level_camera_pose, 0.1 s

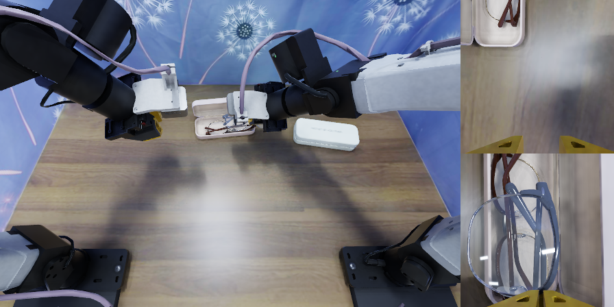R 51 414 336, -51 77 40, -10 -51 85, 1. L -140 343 255, 31 92 25, 15 21 -97, 17. Camera 498, 0 87 48, 100 0 0
R513603334449577540490449585001 L465586314531592525515521403017

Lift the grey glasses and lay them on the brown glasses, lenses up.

R522601331447576538487449585000 L469588316530592525515521403017
